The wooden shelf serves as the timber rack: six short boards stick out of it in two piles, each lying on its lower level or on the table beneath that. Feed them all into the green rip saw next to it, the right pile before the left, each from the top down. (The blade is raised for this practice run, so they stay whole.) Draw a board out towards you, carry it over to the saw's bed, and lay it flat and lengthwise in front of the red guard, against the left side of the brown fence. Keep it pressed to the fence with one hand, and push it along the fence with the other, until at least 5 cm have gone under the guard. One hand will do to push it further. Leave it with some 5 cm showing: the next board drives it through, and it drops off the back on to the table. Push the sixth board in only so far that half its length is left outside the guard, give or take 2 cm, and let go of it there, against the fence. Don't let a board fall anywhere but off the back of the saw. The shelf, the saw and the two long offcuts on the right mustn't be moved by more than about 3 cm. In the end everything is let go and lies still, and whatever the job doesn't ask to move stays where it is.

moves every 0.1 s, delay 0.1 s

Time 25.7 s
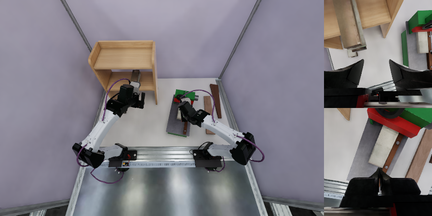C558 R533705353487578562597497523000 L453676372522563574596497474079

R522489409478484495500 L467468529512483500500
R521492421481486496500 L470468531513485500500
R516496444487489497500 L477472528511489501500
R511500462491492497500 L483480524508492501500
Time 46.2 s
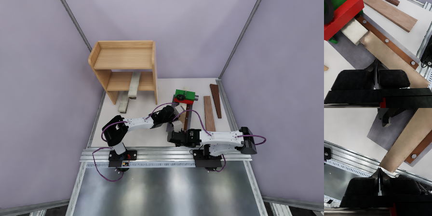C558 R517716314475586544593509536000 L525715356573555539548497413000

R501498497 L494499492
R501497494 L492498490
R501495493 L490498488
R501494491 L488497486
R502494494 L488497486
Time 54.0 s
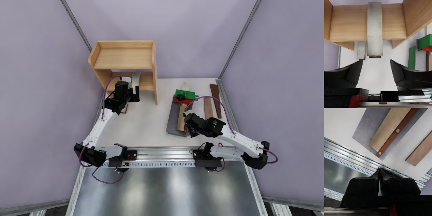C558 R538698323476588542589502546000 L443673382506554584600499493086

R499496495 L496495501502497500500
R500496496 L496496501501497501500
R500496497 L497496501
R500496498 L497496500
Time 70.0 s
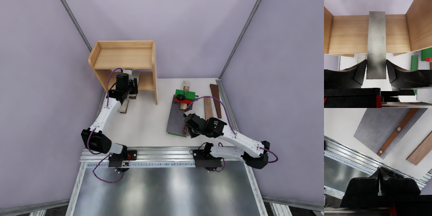C558 R538697322475588540589504545000 L442673398505553584600499495060

L500502501
L500502500
L500503500
L500505484498491501490
L501507468497483502490
L509507447498480502490
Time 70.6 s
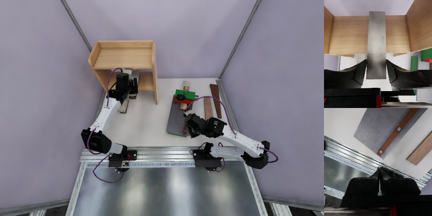C558 R538697322475588540589504545000 L442673398503553585600499497060

L517509430498481503490
L522517419498486503490
L523524417498489503490
L526537420497494503490
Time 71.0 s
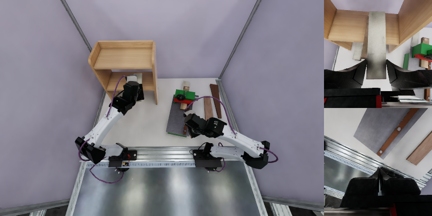C558 R538697322475588540589504545000 L454669380499548588600496504060

L529546424497497503490
L539555435497503503490
L549559443498507503490
L554562451499510504490
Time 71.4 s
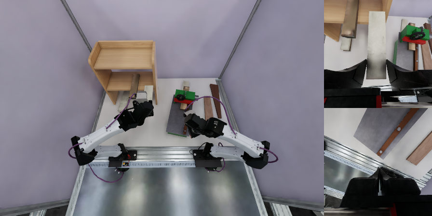C558 R538697322475588540589504545000 L472677356511548587599491493060

L559563457501512504490
L562565461501514505490
L563564462502516506490
L562556468502515505490
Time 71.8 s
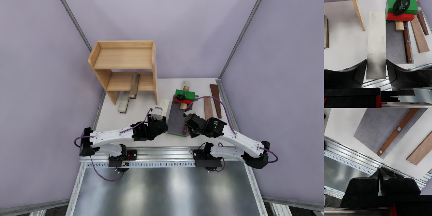C558 R538697322475588540589504545000 L493694340528551581596491473060

L561550473503514504490
L543540487503508505490
L526533496503504506490
L509520503503500507490
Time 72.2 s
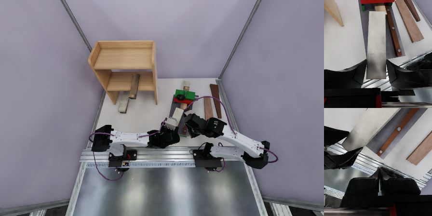C558 R538697322475588540589504545000 L512707332539551577591492460060

L500510505503499506490
R494499496502500505500 L498500503501504506518
R488498492503500510500 L497492502500509507518
R480499485503498514500 L498488506497520507516
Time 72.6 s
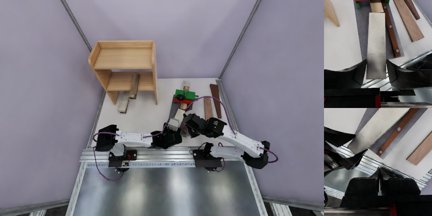C558 R537697321475588541589504546000 L515709332540551576590493457068

R474498480502498517500 L496485512495528506500
R468506477499499515500 L494490524497535506490
R464514477496502511500 L493501530499540508490
R460525478494506505500 L492524532503543512460
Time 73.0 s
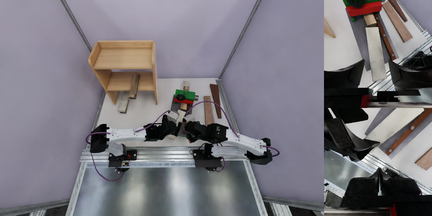C558 R531699314461583540585514551000 L516699340556550565580487441072

R457532481493509500500 L493540530505545514460
R457536487494513497500 L493548523506541513460
R460536492495516496500 L496550519506537512465
R472525500498515496500 L497548509502526511473
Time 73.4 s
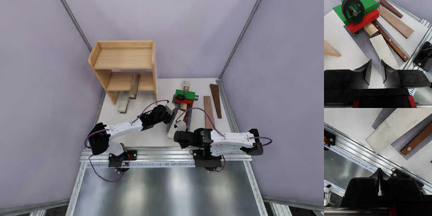C558 R521710308468588536587512547000 L513701355571550549559495419020

R484516505500512496500 L498542504498517510487
R492504506502508499500 L497534496496510508500
R495496505502505502500 L496529493495507507500
R495492504502503503500 L495524492496504506500
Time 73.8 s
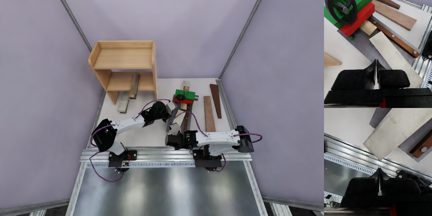C558 R516718308479590538592505538000 L513707359576552539546500411000

R495492503501502503500 L495522493496503506500
R496492502501502503500 L494523494496502506500
R496492502501502503500 L494524493495502507500
R496492501501501503500 L494523493495502506500
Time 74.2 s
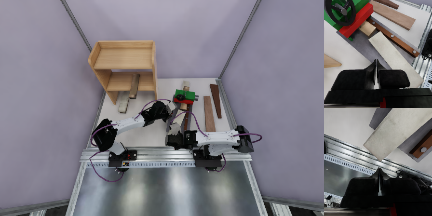C558 R516718309479590538593506538000 L514707359577552538544501410000

R497493501 L494521494495501506500
R498495501 L493516494496500505500
R500497500 L493512495497500504500
L495508497498500503500
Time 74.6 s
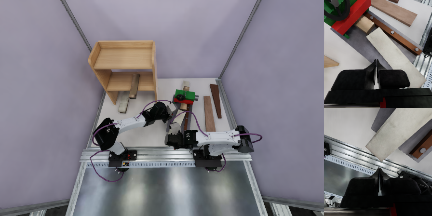C558 R515716309477589539593507537000 L513711358575556535543500410000

L497503499
hold
L500498501
L501498501
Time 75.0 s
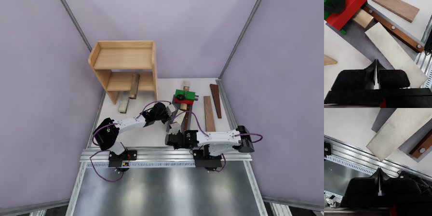C558 R515716309477589539593508537000 L512713357574558534543499410000

L501497501
L501497501
L501497501
L501497501
L501497501
L501497501
L501497501
R501501501501499498500 L511500504
R501501503502497497500 L521502507
R500501503503496497500 L529501503
R500502502503494496500 L533497500
R500503501503494496500 L529495492501500497500
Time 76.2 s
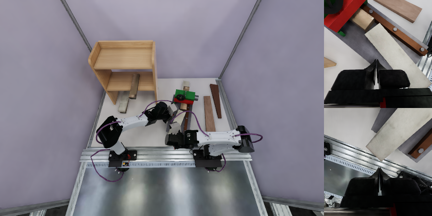C558 R515715310477589540592507538000 L515715359573559534542499409000

R500503500503493496500 L525495489501499497500
R499503500502495497500 L517495494500498497500
R499504500502496497500 L514495497500498497500
R499504500501497498500 L513494497500499497500
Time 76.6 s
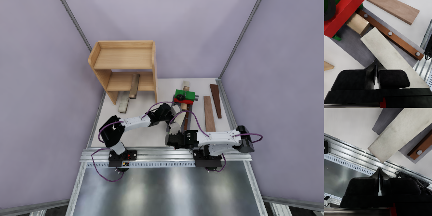C558 R516715310477588541591505541000 L519715357573559534542500409000

R499504500501497498500 L513494497500500497500
R499503500501498498500 L513494497500500497500
R499502500 L513495497500500497500
R500501507501501500500 L513494501501500497500
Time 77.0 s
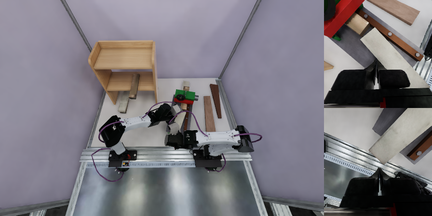C558 R516716310478589541590502543000 L520715357573559535543500410000

R501500514501504500500 L510494505501499497500
R502499518502505500500 L508494510501499497500
R502499519502506500500 L506494514502499497500
R502498519502506501500 L506494515502500497500
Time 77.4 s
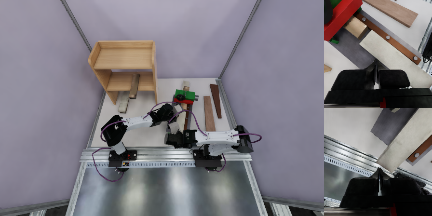C558 R516716312480588542591500542000 L523715357573559534543499410000

R502498518502507502500 L507494517502500497500
R504498522502510502500 L508494518501501496500
R505498525502512503500 L509494517501502496500
R506498527501515503500 L509494516500502495500
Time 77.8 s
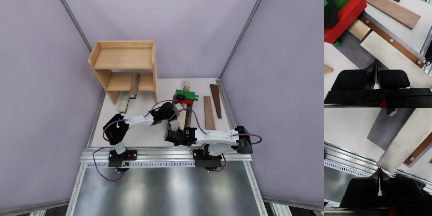C558 R517716316482588544593501537000 L524715360573558536545499411000

R506498528501517504500 L508494515499503495500
R508498529502517504500 L508494513499503495500
R508497530503517504500 L508494511499504495500
R508497530505516503500 L507494511500504495500
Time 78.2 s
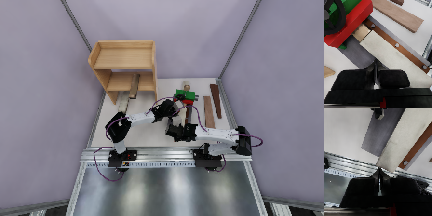C558 R518716323485588545597504526000 L525715365573557536546498411000

R509497531506514502500 L507494510500504495500
R509497533508512500500 L507494510500503496500
R510496536510510499500 L507494511501503496500
R511495539514510497500 L507494511502503497500
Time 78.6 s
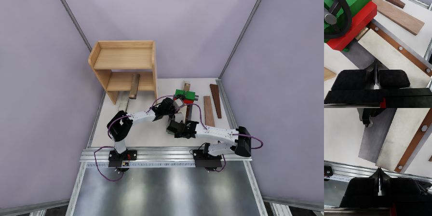C558 R520715328488587548599505516000 L526715369574556537546497411000

R512493543517510495500 L507494510503504497500
R512493546519511494500 L507494510502506497500
R513492550521513494500 L507494510501507496500
R514490554522516496500 L507494510498510493500
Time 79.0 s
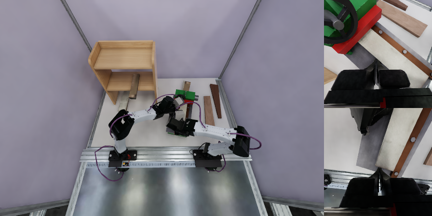C558 R521716336494583555599500512000 L526715373574555538547498412000

R514489555522517497500 L507494508495513491500
R515489557521519499500 L501492505490516489500
R515490557520519500500 L496491503486517487500
R515491558519519501500 L478493496487517491500
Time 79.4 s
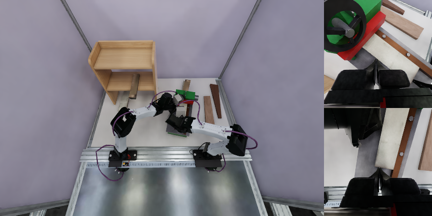C558 R524715348504575566600495499000 L527715377580552530540490409000

R516490560519519502500 L463495490488517496500
R515491558517515503500 L449492493496508504500
R514490556515512503500 L440488494502501511500
R511492551511507504500 L434477488506494515540
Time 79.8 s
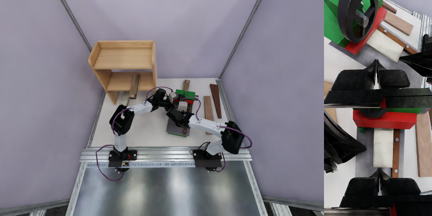C558 R528715363516565574598496483000 L520714379585551517531480407000

R509496545508504504500 L428471485506488518540
R508498534504501503500 L421472481503480518540
R507499523502500502500 L416477480498473519540
R502499500493493502500 L410483480495467517539
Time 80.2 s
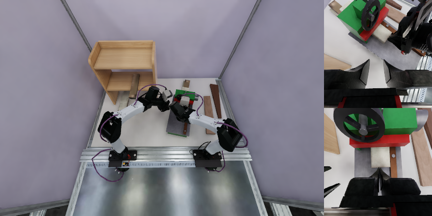C558 R533715375520560577597497477000 L505702376577557529541491409047

R498498482485487503500 L408484480493463515526
R501493454478481501500 L407486481493459512500
R506486431473477499500 L407485482494456509500
R511477412472474499500 L409485488497454505500
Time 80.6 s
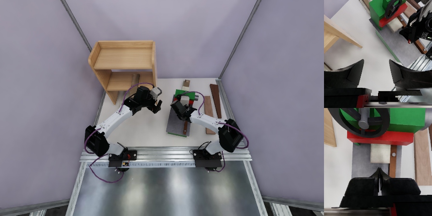C558 R533715370514569571599494487000 L484690372559562552568496427079

R512474400471471498500 L410486493499453503500
R512476396472469499500 L412484504503454501500
R515478396474468500500 L416481513506455500500
R515481410478472502500 L424486520506460501500
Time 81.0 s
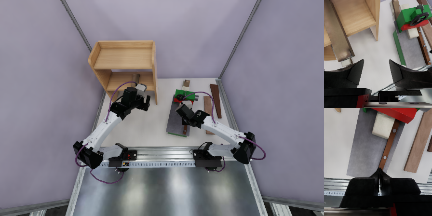C558 R535704345496582558599494516000 L462679372535558574591497459079

R513482423482475503500 L431488523506464501500
R507487448488482504500 L449492519504474501500
R502491466493487504500 L465493515503482501500
R500497481495492502500 L480494510503489501500
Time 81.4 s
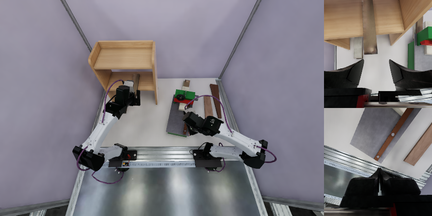C558 R538698326480587545592500540000 L445677378510555583599498489079

R499499488496496502500 L486494506503493501500
R499499492497498502500 L487494503503494501500
R498499493497498502500 L488494502502495501500
R498499493497499503500 L488494502502495501500
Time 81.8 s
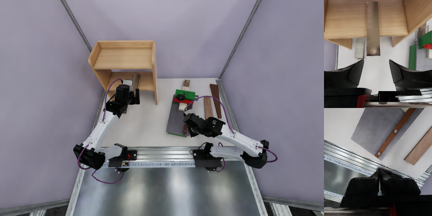C558 R538697324479588543590500543000 L444677380507555584600498493079

R498499494497499503500 L489494501502496501500
R499499494497499502500 L490496501502496501500
R499499496 L493497500501497501500
R499499498 L496497499
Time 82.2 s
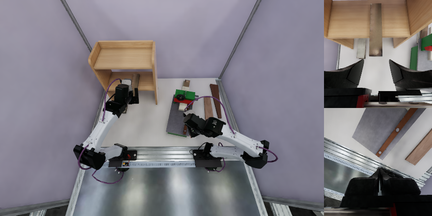C558 R538697322477588541590502544000 L442676380504554584600499496079

L498497499
L500498499
L500498499
L500498499
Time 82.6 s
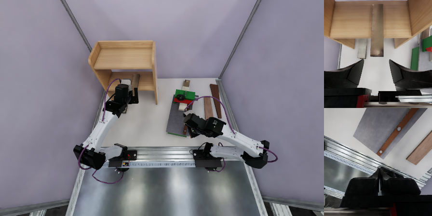C558 R538697322476589540589503545000 L441676381503554584600500497079

L501499499
L501499499
hold
hold
hold
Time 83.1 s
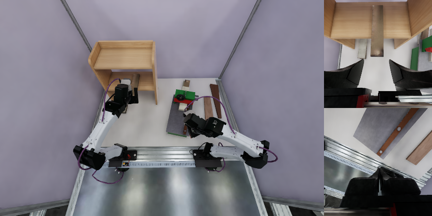C558 R538697322476589540589503545000 L441675381503553585600499497079

hold
L503500514502503499500
L506499529504504499500
L506505544504505499500
L507513553503505500500
L506518549501504501500
L505516541500504501500
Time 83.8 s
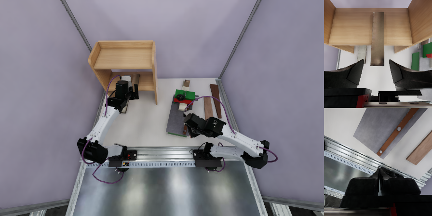C558 R538697322476589540589503545000 L440678391503552586600498498079

L505510528500503501500
L503508519500502500500
L503507510
L502507507
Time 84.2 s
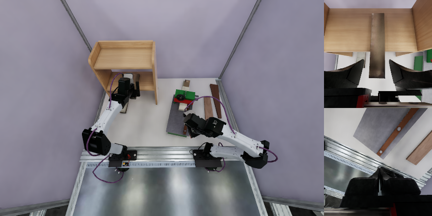C558 R538697322476589540589503545000 L441681398503553585600499498079

L502506506499502500490
L502507505499502500490
L503507505499502501492
L503507505
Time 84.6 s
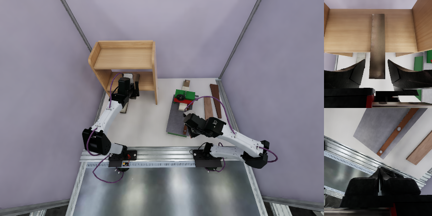C558 R538697322476589540589503545000 L441681399503552585600499498070

L503506504
L502504503
L501501501500501500467
L500500500500500500467
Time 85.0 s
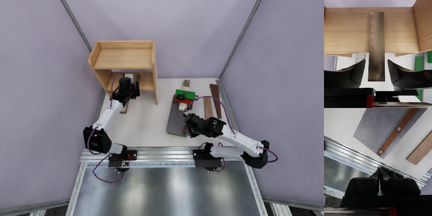C558 R538697322476588540589503545000 L441683400504553585600499496065

L500500500500500500476
L499500499500500500487
L499500499500500500486
L499500499500500500486
L499490496
L499480493
L499480494
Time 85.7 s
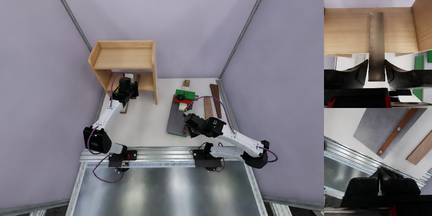C558 R538697322476588540589503545000 L442683400504553584600499496051

L499483495
L500492495
L499498494
L500497495
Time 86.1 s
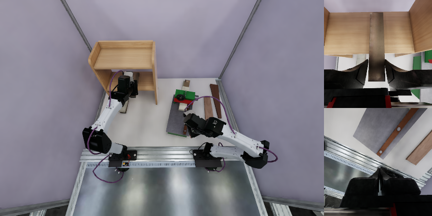C558 R538697322476588540589503545000 L442679400504553585600499496051

L500496495
L500495496
L500494497
L501493498
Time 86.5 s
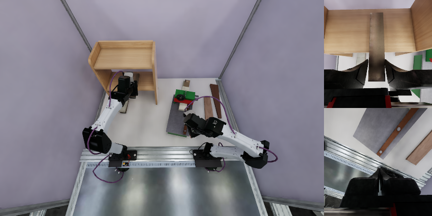C558 R538697322476588540589503545000 L441680399504555584600499496051

L501492499
L501493499
L500496500
hold
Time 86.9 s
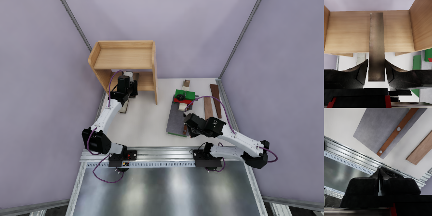C558 R538697322476588540589503545000 L441678398504554584600499496051

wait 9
L501505484498495501490
L503509467496491501490
L510507446497490502490
L515507428497492502490
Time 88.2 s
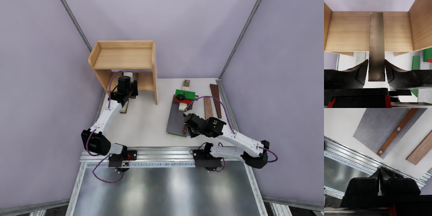C558 R538697322476588540589503545000 L443677395502553585600499498051

L521508420499496502490
L525511419500499502490
L534522424500505502490
L542531430499509502490
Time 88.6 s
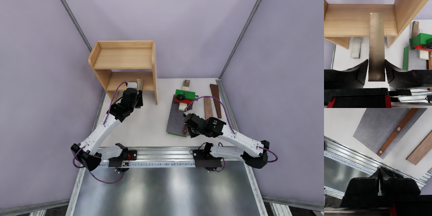C558 R538697322476588540589503545000 L455673372508548587600496493051

L549544441498510502490
L555551450498509502490
L557557456498506501490
L560558461500504500490
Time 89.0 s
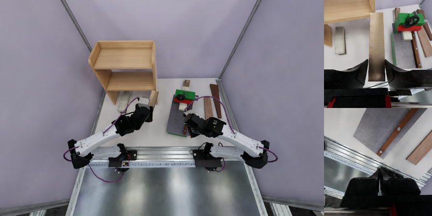C558 R538697322476588540589503545000 L475682351527549583596494472051

L564555463501502498490
L566552464502502497490
L564547470503501497490
L560544476503500498490
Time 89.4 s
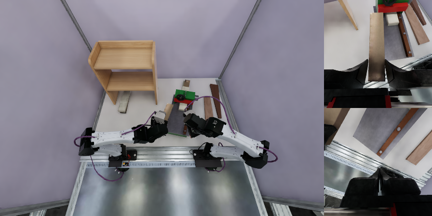C558 R538697322476588540589503545000 L497699336536552578592494461051

L541536489503498500490
L527525499504496502490
L514507506504497501490
L507498507504498501490
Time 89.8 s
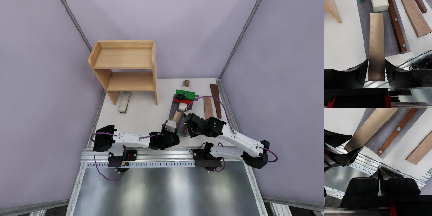C558 R538697322476588540589503545000 L511712331537554576591496458051

R494500495501501505500 L501492506503503502516
R488501490502501510500 L497489505502507505516
R481503481501500514500 L499483509500517504515
R477507474500499516500 L501476514498525502500
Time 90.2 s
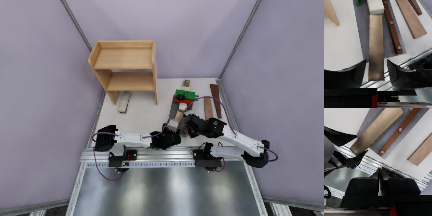C558 R536696320472587541589507546000 L513710331541553574589495455065

R473518471496501512500 L501480524499532501491
R469526471493503508500 L501493528501537503490
R466535473492506502500 L500517528504541508460
R463542475492509497500 L501533526505543511460
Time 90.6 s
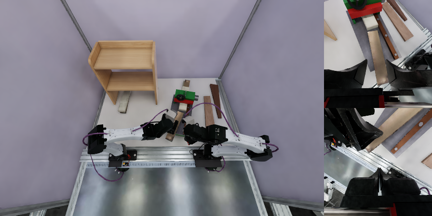C558 R528698311459583538585519550000 L513700342559551563577489437053

R465545481494512494500 L501538521506540511460
R468545487497514493500 L502539519506536509476
R480534497500512493500 L502536511503526509484
R491524504503510493500 L501532506500517508500
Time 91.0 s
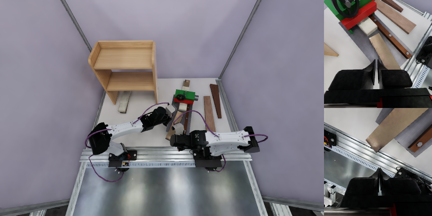C558 R517711304470589535589513543000 L512706353571552547556497417002

R499513506503507496500 L500524499499511506500
R503507505503504497500 L500517496499507504500
R503503503502502499500 L500512496499505503500
R504502502 L499511497499503503500
